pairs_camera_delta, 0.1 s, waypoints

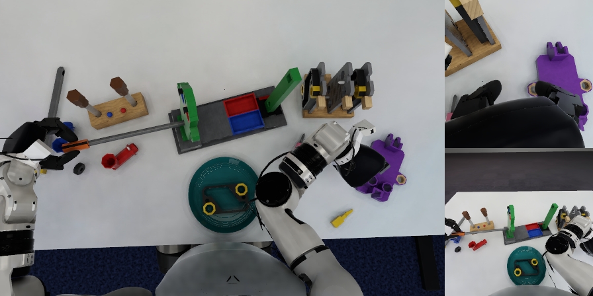R 316 6 651, 32 -27 91, 85 50 -15, 49, tips -14 52 126, -16 111 124, -48 41 56. L -318 -3 593, 50 9 86, -25 -94 25, 17, tips 7 64 122, 9 90 129, 47 35 55. Camera 692, 1 -20 -98

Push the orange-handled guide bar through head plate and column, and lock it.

R: position x=+0 y=+0 z=+0 rotation rx=-0.1 ry=+0.1 rz=+0.2 grip=-3 thumb thumb_x=+0 thumb_y=-1 thumb_z=+0 index index_x=+0 index_y=+1 index_z=+0 | L: position x=+12 y=-4 z=+2 rotation rx=-0.1 ry=-0.2 rz=+0.7 grip=-17 thumb thumb_x=+0 thumb_y=+0 thumb_z=+0 index index_x=+0 index_y=+0 index_z=+0
